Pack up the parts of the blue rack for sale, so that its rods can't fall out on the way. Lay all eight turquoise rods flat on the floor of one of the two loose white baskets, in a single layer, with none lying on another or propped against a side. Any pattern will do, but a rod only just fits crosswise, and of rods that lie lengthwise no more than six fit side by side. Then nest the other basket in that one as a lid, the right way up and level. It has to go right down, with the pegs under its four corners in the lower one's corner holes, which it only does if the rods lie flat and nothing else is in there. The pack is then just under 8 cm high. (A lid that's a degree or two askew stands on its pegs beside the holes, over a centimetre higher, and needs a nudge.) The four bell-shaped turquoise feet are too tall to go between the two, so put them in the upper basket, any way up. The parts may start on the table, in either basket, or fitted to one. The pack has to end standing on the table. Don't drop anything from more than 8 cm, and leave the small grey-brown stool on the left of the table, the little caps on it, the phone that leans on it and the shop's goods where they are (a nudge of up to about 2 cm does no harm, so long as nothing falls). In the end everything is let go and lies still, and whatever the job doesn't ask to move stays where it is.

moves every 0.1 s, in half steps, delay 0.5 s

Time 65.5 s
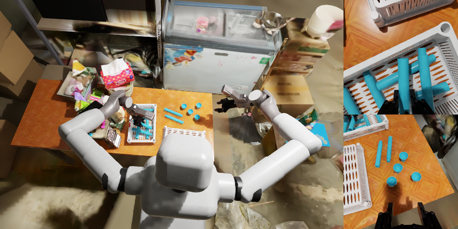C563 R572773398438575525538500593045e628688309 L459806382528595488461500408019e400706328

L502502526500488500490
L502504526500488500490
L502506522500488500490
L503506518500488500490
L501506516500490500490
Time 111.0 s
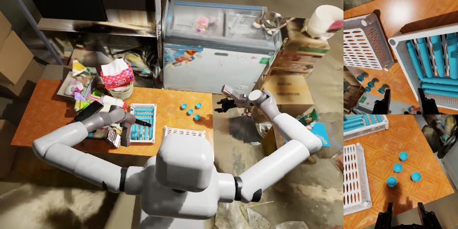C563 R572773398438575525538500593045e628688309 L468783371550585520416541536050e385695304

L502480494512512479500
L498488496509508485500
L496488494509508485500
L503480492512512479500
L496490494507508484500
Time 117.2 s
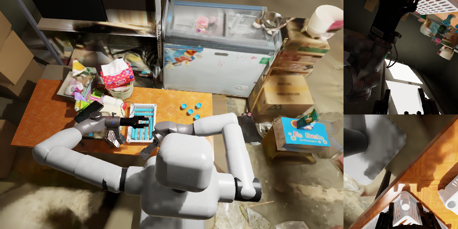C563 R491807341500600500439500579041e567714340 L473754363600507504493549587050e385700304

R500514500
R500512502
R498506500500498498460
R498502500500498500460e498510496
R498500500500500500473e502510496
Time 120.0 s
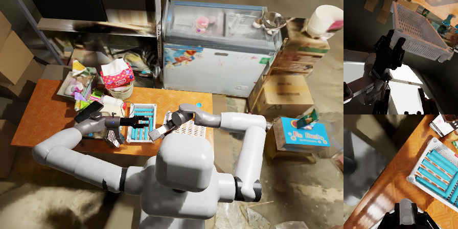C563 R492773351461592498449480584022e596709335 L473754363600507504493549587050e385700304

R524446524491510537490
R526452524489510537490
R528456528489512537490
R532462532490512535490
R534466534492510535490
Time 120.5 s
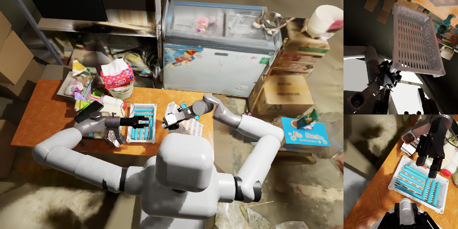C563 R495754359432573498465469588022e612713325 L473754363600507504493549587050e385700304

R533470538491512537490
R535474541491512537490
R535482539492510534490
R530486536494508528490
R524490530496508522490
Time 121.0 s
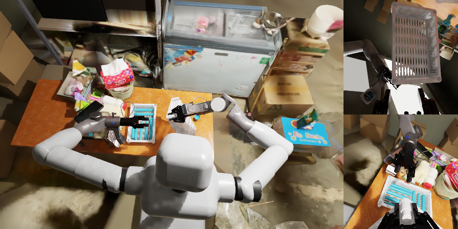C563 R501741365411546499482468593022e621719314 L473754363600507504493549587050e385700304

R513494515497504512490
R511494511497502512490
R511488513497504514490
R511492515497504512490
R509492513499502510490
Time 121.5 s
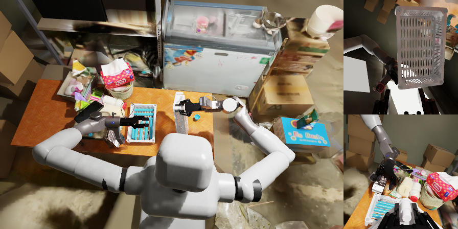C563 R509735374402517505499470595022e624724307 L473754363600507504493549587050e385700304

R507492513499502510490
R505492510497502510490
R507492509497502510490
R506492506499502508490
R500496502
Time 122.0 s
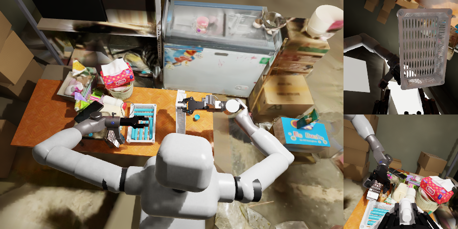C563 R512733378401507508506472596022e623726306 L473754363600507504493549587050e385700304

R498496500
R498494500
R498494500
R498494500
R498496500
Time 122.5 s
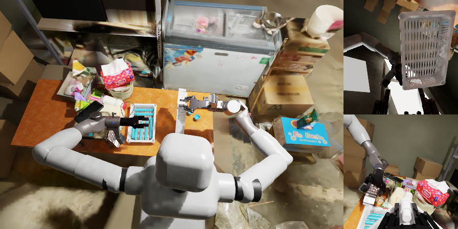C563 R514733380400501509509474596022e623728306 L473754363600507504493549587050e385700304

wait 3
L520504503e505502512
L566512509e517504539
L618518506e531506568
L643518494498504498500e544508581
L633516485496506498500e547506575
L589512484e535504551
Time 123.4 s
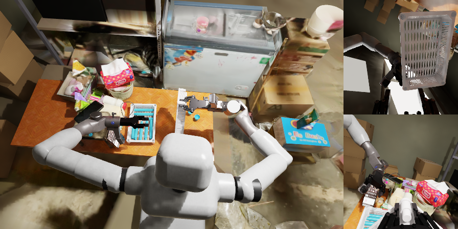C563 R514732380400500509509474596022e623728306 L474754363600507504493549587050e386700305

L537506489e515502521
L506502494
hold
hold
hold
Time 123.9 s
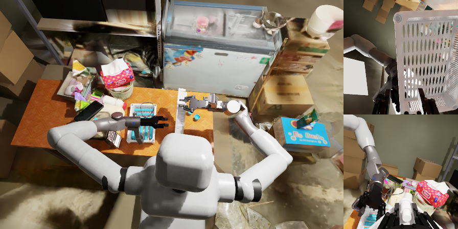C563 R514732380400500509509474596022e623728306 L501758364600507504494550587050e393701319

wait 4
L508500501500498500486
L516500501500498500486
L518500497500502500491
L518500497
L518500501
L516500501e502512500
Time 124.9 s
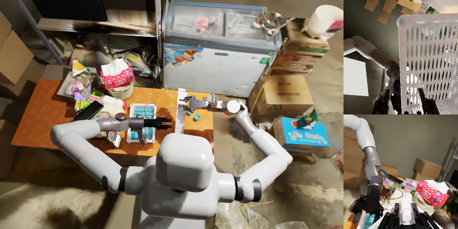C563 R514732380400500509509474596022e623728306 L504759364600507504493550586045e395702322

L514500501e500512498
L512500501
L510500499
L512500499
L512500499
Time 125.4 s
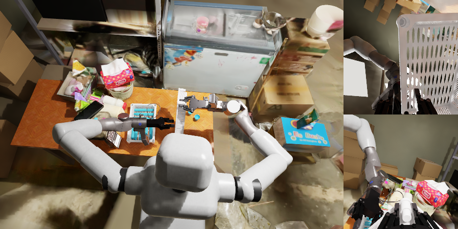C563 R514732380400500509509474596022e623728306 L508759363600507503494550586036e396702323

L512500499
L512500499
L512500499
L512500499
L514498499
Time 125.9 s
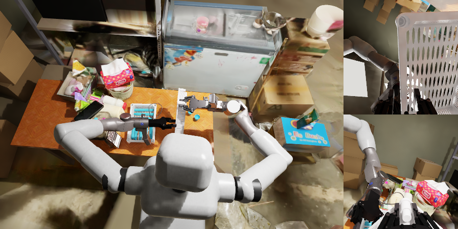C563 R514732380400500509509474596022e623728306 L511759364600507503494550586036e397704324

L514498499
L510498499
L506498498500500500464
L504498500500500500464
L504498498500500500477
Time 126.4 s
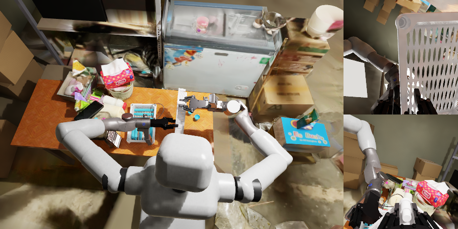C563 R514732380400500509509474596022e623728306 L513760364600507503494550586036e398704325

L502498500500500500489
L502498500500500500489
L502500500500500500489
hold
hold
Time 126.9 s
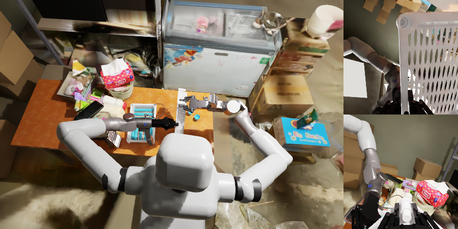C563 R514732380400500509509474596022e623728306 L514760363600507503493551586012e398704326

hold
hold
R500502500500500500520
R500500500500500500520
R500502500500500500516
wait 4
R514502499
R526502498
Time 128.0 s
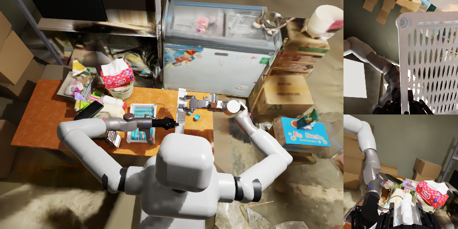C563 R514732380400500509509474596040e623728306 L515760364600508504493550586012e398704326

R536502500
R536500500
R532500500
R528502502
R524502502
R520500501
R518500501
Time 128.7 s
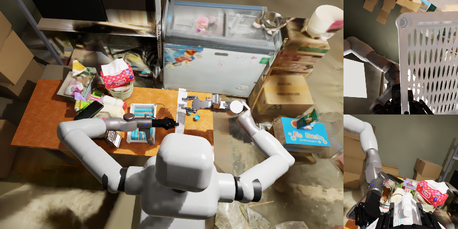C563 R519732379400500509508474596040e625727304 L515759363600507503493551586012e398704326

R518500501
R520502501
R514500503
R508500503
R504500502
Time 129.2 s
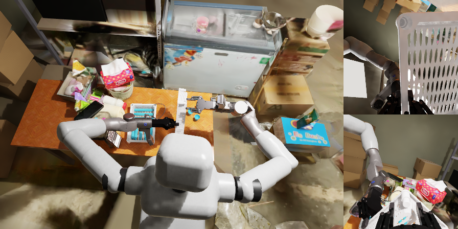C563 R524732379400500509509474596040e626726301 L515759363600507503493551586012e398704326

R504500502
hold
hold
R506514506496502494500e502494500
R519550515487504479500e508482503
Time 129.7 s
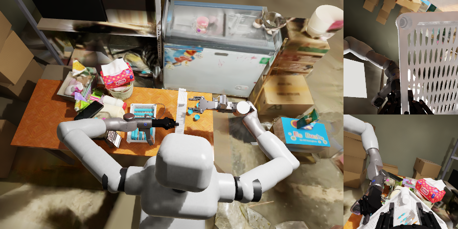C563 R526732379400500509509474596040e627725301 L515759363600507503493551586012e398704326

R542592529479510460500e514466503
R573622539472518448500e518454501
R605632541468526442500e520448495
R632628535470530440500e521448491
R642608528474530446500e519452489
R627578519479526456500e513462491
R585544512488516473500e508476495
R536514506497506490500e502490498
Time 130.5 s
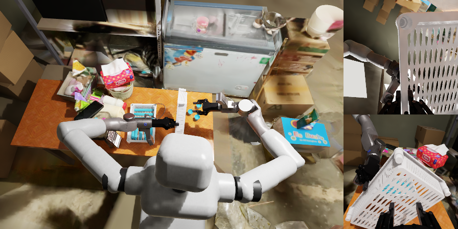C563 R540757385409538517515492599040e630718301 L515759364600507503493550586012e398704326

R510502501
hold
hold
hold
hold
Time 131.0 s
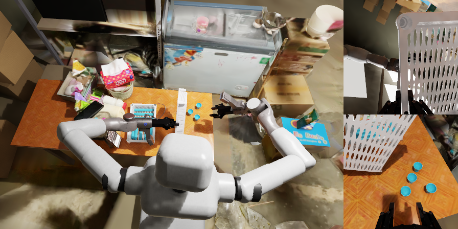C563 R565775390429567523531500595040e633710299 L515759364600507503493550586012e398704326

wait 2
L498498502498498504490
L496496504495496508490
L491488507493492518490
L489484509488488525490
L487478509488486527490
L487478509488486527490
L487476509488486527490
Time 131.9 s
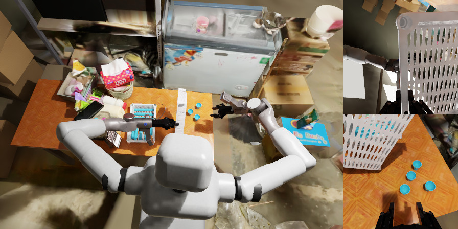C563 R565775389429567523531500595040e633709299 L514760364599509504491552585012e397703325

L487478509488484529490
L487480509488484529490
L489482509488486529490
L489488509490486529490
L489492509492486530490
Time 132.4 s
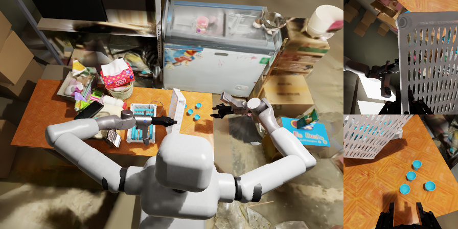C563 R565775389429567523531500595040e633709299 L511758366593534514468557576012e392695318

L489496507490486529490
L491498507490486529490
L491502507492486530490
L492506505492486532490
L489512507490486531490
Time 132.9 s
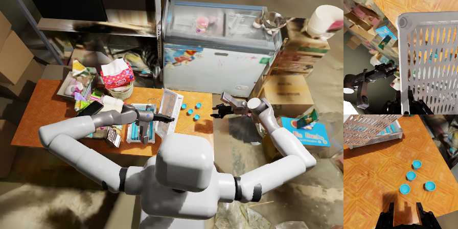C563 R565775389429567523531500595040e633709299 L506757369577560521441554561012e391688316

L487514511490486531490
L483514515492486528490
L483514515494488526490
L483514513495490520490
L485514513495492518490
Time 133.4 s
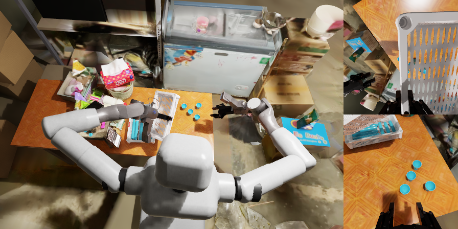C563 R565775389429567523531500595040e633709299 L503760370551583523418539542012e398680322

L481516515495490520490
L481516517495490520490
L485510513497492514490
L485510513497494512490
L481514513495494514490
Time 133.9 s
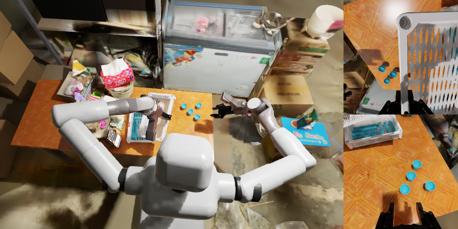C563 R565775389429567523531500595040e633709299 L499764372532592521408525531012e406674329

L479518515495492516490
L479520513495492516490
L485514509495496512490
L485512511495496510490
L481516511495494512490
